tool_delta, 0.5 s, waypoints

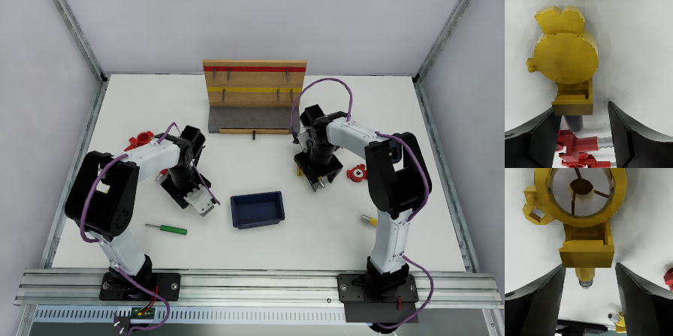R 207 921 476, -1 100 1, 87 0 50, 54. L -209 923 458, 1 100 -3, -70 -1 -71, 52. Camera 938, 0 87 50, 100 0 0

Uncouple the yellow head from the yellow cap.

R502499498500501501501 L501501499500501501502
